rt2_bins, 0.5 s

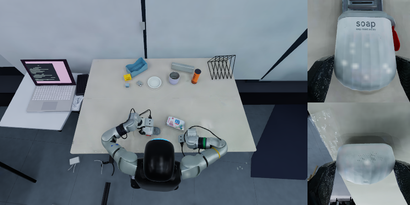R 185 -229 30, -3 -30 -95, 100 -2 -3, 67. L 250 94 56, -2 -34 -94, -100 0 3, 67. Camera -85 20 1071, 46 3 -89, 6 -100 0

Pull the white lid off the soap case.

0 127 128 119 128 128 128 173 128 128 128 128 128 128 174
